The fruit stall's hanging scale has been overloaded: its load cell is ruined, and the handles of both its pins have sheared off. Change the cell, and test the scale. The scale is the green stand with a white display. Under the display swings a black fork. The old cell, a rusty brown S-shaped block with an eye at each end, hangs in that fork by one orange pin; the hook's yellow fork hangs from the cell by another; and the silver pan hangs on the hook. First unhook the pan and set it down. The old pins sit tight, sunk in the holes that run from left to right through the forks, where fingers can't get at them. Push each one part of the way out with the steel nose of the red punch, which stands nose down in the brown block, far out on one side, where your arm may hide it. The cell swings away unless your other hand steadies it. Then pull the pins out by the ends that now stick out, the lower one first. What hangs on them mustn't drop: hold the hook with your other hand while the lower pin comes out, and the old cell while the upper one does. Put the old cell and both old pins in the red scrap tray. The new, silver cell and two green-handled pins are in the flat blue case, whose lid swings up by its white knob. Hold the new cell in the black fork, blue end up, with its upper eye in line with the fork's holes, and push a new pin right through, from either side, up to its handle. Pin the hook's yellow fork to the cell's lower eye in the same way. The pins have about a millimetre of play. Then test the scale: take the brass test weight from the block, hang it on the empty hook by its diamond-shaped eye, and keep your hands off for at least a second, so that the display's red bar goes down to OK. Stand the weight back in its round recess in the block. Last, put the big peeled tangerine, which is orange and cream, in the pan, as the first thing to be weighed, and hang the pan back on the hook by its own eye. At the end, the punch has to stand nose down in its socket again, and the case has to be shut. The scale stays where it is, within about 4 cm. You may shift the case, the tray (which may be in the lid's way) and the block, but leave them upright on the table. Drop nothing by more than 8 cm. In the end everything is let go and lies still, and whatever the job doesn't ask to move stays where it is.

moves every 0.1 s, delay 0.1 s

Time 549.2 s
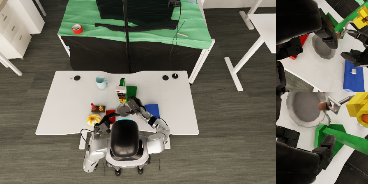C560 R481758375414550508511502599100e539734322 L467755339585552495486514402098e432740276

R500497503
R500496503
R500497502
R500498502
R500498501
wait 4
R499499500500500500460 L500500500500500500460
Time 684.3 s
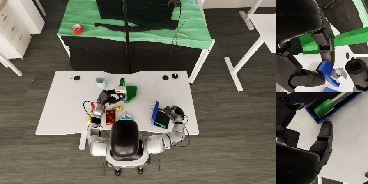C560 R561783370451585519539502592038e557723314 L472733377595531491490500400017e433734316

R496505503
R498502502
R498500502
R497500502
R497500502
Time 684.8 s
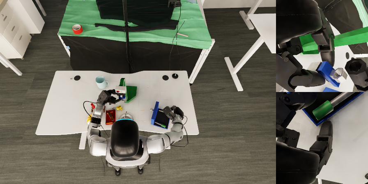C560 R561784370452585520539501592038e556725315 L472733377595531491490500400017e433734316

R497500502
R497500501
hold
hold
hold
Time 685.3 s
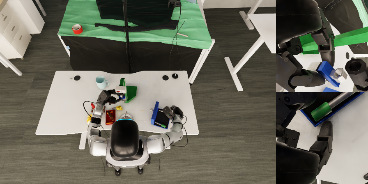C560 R560784370451585519538501592038e556725315 L472733377595531491490500400017e433734316

hold
L500497500
L500495500
L500493500
L500492500
L500492501
L500492501501500501490
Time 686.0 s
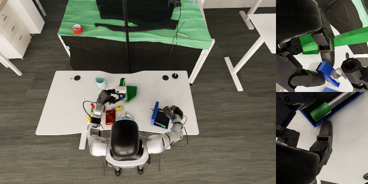C560 R560784370451585519538501592038e556725315 L472732377594532491490500400017e433733316

L500492501501500503490
L499493500501500506490
L499494500501500507490
L500494500501500508490
L501494501500500506490
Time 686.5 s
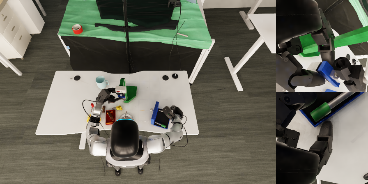C560 R560784370451585519538501592038e556725315 L472729377592537491490501400017e431732318

L501494501500500504490
L501494500
L500494500
L500495500
L500497501
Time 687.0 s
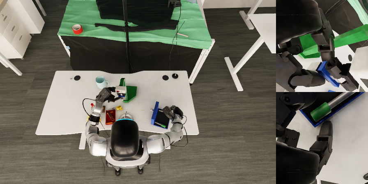C560 R560784370451585519538501592038e556725315 L472726376591542491490501400017e431730319

L500498501
L500498501
hold
hold
hold
hold
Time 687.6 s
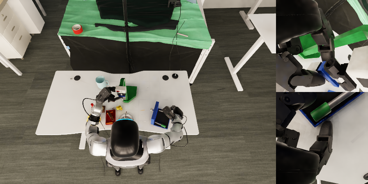C560 R560784370451585519538501592038e556725315 L472726377590542491490501400017e431730319

hold
hold
R500500500499500499464
R501500500499500499464
R499486500500499500476
R499471499502499501489
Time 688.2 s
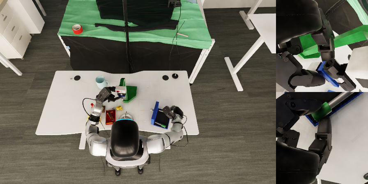C560 R560784371452586519538501592016e557724315 L472726377590542491490501400017e431730320

R495472499502498501489
R489475496508495504489
R491473492515492504490
R493468491521490505490
R491467493523489505490
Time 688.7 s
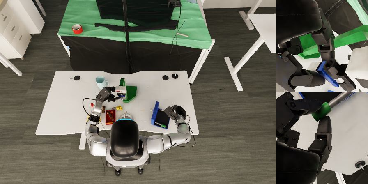C560 R561772367450583525533492594016e564715309 L472726377590542491490501400017e431730320

R492467493524488505490
R494467492524489504490
R495467492524489503490
R497466491524489503490
R496466491523490503490
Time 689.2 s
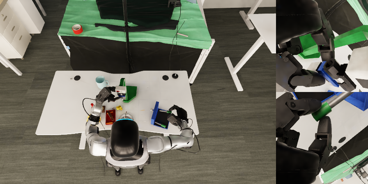C560 R558760362440569540518463591016e566714303 L472726377590542491490501400017e431730320

R495466491523490503490
R489465492523491502490
R487464493524492501490
R478466497521495500490
R472467501518497499490
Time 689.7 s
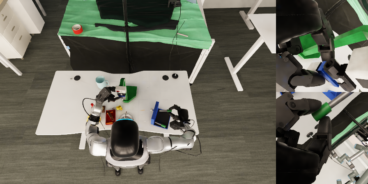C560 R555746359432552552508435576016e566713301 L472726377590542491490501400017e431730320

R472470504515500498490
R468476508512503497490
R466479512509506497490
R464480514507507496490
R473484511505506497490
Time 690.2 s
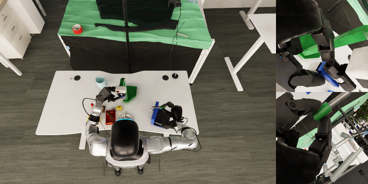C560 R544736361435544561506422563016e568706300 L472726377590542491490501400017e431730320

R474485511504507497490
R471483513504508497490
R465480515505508497490
R474485511504506498490e498515504
R474486510504507497490e496521506
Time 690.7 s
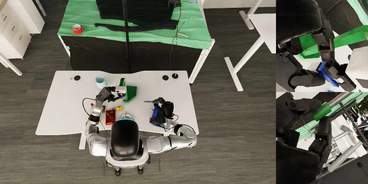C560 R529728367445543571507418556016e567706303 L472726377590542491490501400017e431730320

R471482512505508496490
R464476515507508495490
R475483510505506496490
R478489507503505496490
R479490505503505496490
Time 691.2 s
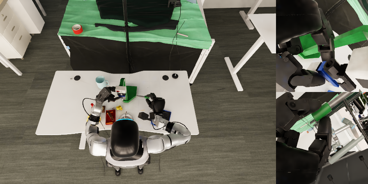C560 R517723372455542579509414551016e563716310 L472726377590542491490501400017e431730320

R476488505503504497490
R482490504503504497490
R485491503503503498490
R491492501503502499490
R492493500
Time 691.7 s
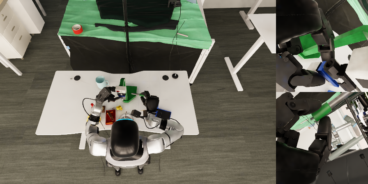C560 R509720375461543582508413549016e556721318 L472726377590542491490501400017e431730320

R491493499
R488493499503499502490e491509504
R490493500503499501490e491509504
R491493500503500501490
R493492501503501501490
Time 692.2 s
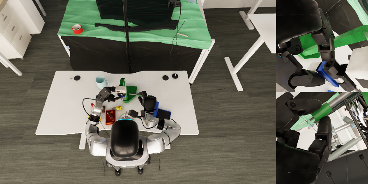C560 R505720375461543582507413549016e553724321 L472726377590542491490501400017e431730320

R494492500503500502490
R497494499
R498494499
R497493499503499501490
R498494499
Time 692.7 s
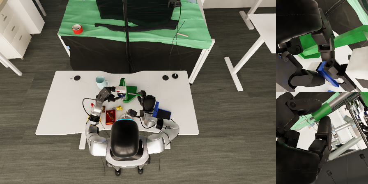C560 R504720375462543582508413549016e551724322 L472726377590542491490501400017e431730320

R497493498503499501490
R498494498
R498496499
R499497500
hold
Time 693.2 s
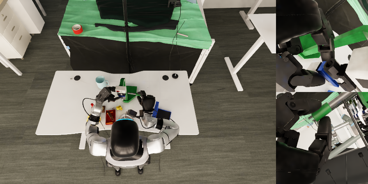C560 R503719375461541583508412547016e551724322 L472726377590542491490501400017e431729320

hold
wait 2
R499500498500496502490 L500499500500500501490
R498499496500492504490
R498500496500493503490
R498501498499496502490
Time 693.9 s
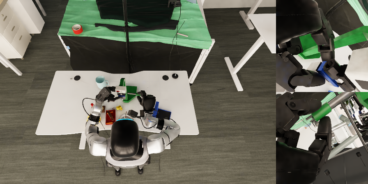C560 R503718374457539581508412546016e552724321 L472725377590542492491500400017e431729320

R499502499
R501503500
R501503500
R501503500
R501502500
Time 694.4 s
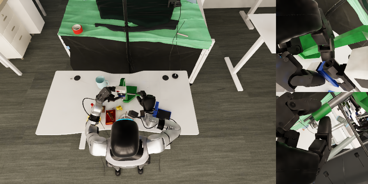C560 R502718374454538580508412547016e553724320 L472725377590542491490500400017e431729320

hold
hold
hold
R498501500500498500490
R496501500 L499500500
R494501501
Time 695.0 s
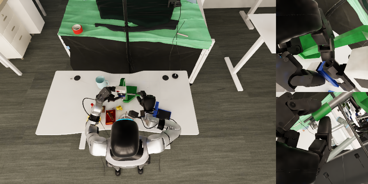C560 R502718374453539579508412547016e553723320 L472725377590542491490500400017e431729320

R493501501500499500490
R493500501
R494500501
R493500501
R493500501
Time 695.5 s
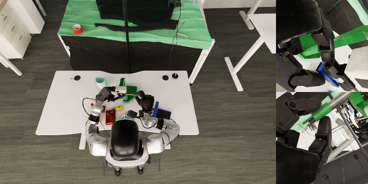C560 R500718374452539579508413548016e552724321 L472725377590543491490500400017e430729320

R493500501
R500500500500500500490 L500500500
R500500500
hold
R499498500
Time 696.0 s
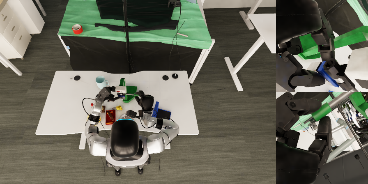C560 R500719374454540579507413548016e551724322 L472725377590543491490501401017e430729320

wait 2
R501498499
R504498498 L500501500
R507497498500501500490
R508498498 L501501500
R505498498
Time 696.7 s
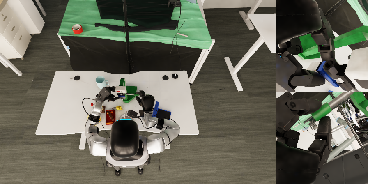C560 R501718374453539579508413548016e552724321 L472725377590542491490501401017e430729320

R503500499
hold
hold
R502501500
R502501500
hold
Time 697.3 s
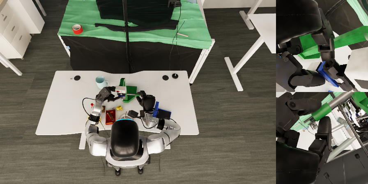C560 R502718374454539579508413548016e553724320 L472725377590542491490501400017e431729320

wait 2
R499501501
R498502501500499501490 L500501499
R496501501
R494501501
R493501501
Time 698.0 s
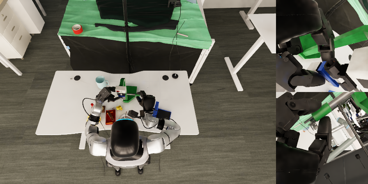C560 R501718374453539579509413548016e553724321 L472726377590542491490500400017e430729319

R493501502
R493500502
R493499502
R495500501
R498500501
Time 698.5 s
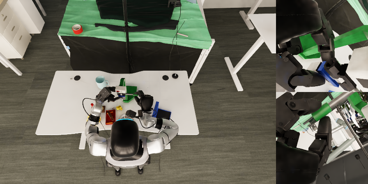C560 R499718374452539579509413549016e550725322 L472726377590542491490500400017e430729319

hold
hold
R498501501501501498490 L501500500499500499490
R497501501501502497490 L501499501
R495501501500502498490
R494501501
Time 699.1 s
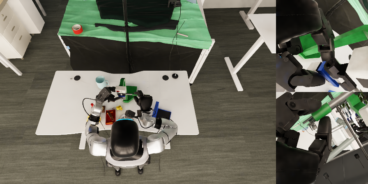C560 R497718374453539579508413548016e549725323 L472726377590542491490500400017e431729320

R494501501
R493501501
R492501501
R493501501
R493501501
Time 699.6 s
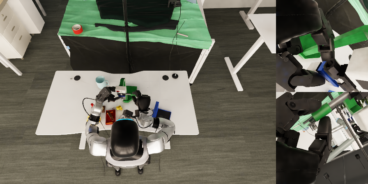C560 R494718374454540580509413548016e546726325 L472726377590542491490500400017e431729320

R492501501
R492501501
R491501501
R500500500500500500490
R500500500 L500500500
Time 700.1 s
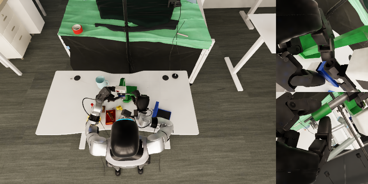C560 R493718375457540581509412547016e543727326 L472726377590542491491499400017e431729320

hold
R498499500
R498499500
R499498500500500500490
R501498499
R502498499500501499490
R504497498 L500500500501500501490
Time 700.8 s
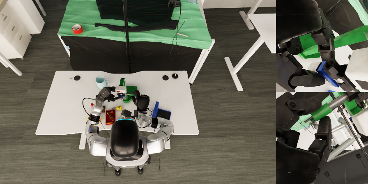C560 R494718375457540581508413548016e544727326 L472726377590542491490500400017e431729320

R503498499
R501498499
hold
hold
R499499499500500499490 L500500499499500501490
R499498499 L499501499
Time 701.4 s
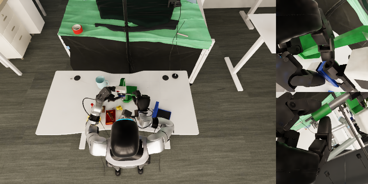C560 R495718374458541581508413548016e544726326 L472725377590542491490501400017e431729320

R496499499
R493499500
R492499500
R492499501
R492500501
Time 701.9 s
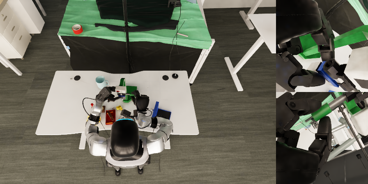C560 R493718374459542581508413548016e542727327 L472725377590543491490500400017e430729320

R493500501
R493500501
R492500501
R493500501
R493499501
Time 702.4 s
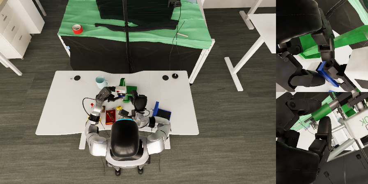C560 R490718375458541581508413549016e539727328 L472725377590543491490500400017e430729320

R492499501
R493500501
R492500501
R492500501
R493500501
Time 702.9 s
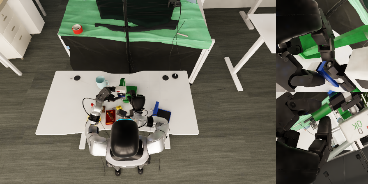C560 R487718375458541581508413548016e536727330 L472726377590543491490500400017e430729320

R493499501
R491500501
R491499501
R500500500500500500490 L500500500
R500500500 L500500500
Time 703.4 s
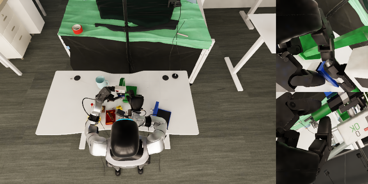C560 R485718375461541582508412547016e534728330 L471725377590543492491500400017e430729320

R498500499
R498499501
R498499501
R498499501500500500528 L499500501500499500527
R498499501500500500528 L499500501500499500527
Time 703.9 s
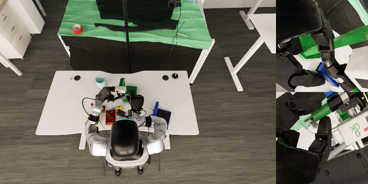C560 R486718375460541582508413548016e535728330 L472726377590543491490500400017e430729320

R511498494500500500520 L486496501500499501520
R523496487500500500514 L473493501500499503514
R531504484496500501510 L471501497501499506510
R530513485492500503508 L479511492501499508508
R530519487489501504506 L484518489501499510507
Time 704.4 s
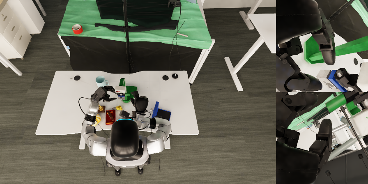C560 R494719372461544581509414550032e541728326 L464726376588548492491499400032e426727318

R518512491493500504506 L489512492501499508506
R519513491492500504505 L489515493502499509506
R523518490490500504505 L487519492502498511506
R529523488488501503505 L484523490502498514505
R518514491492499504505 L488515493502498511505
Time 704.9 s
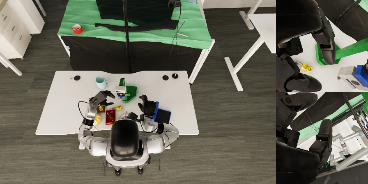C560 R505727369462553576513422561033e551729317 L460733372582557493492498400034e423728313

R518514490492499504505 L490514495502498511505
R522519489490500504505 L489517496501498513505
R528524486487501504505 L487521494501498515505
R518515491491500504505 L489516496501498511505
R519515491491501504505 L491515497502498511505
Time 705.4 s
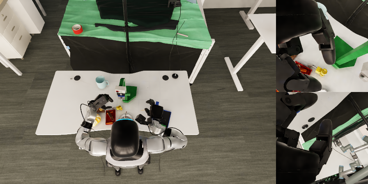C560 R517736363460564566517434573033e561724304 L455741368569572494494498400034e420728308

R522520489490501504505 L491516499502498512505
R529526486487502504505 L490519498502498515505
R520517491491501504505 L491514499501498511505
R519516492491501504500 L492514500501498511505
R523521489489502504500 L493516501501497513505
